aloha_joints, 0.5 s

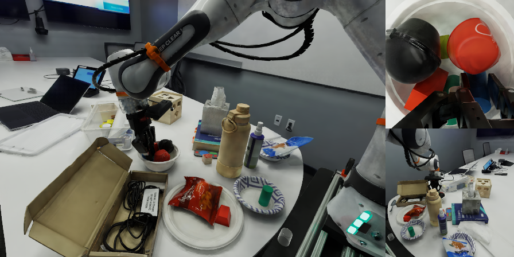R joints 7 46 21 -91 -20 118 -1, 565 246 57, -24 -14 -96, -58 81 3, 27. Camera 81 547 444, 62 -65 -44, -69 -72 8
[0.114, 0.804, 0.368, -1.590, -0.341, 2.066, -0.010, 0.31]

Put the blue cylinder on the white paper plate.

[0.099, 0.704, 0.406, -1.556, -0.300, 1.935, -0.028, 0.00]
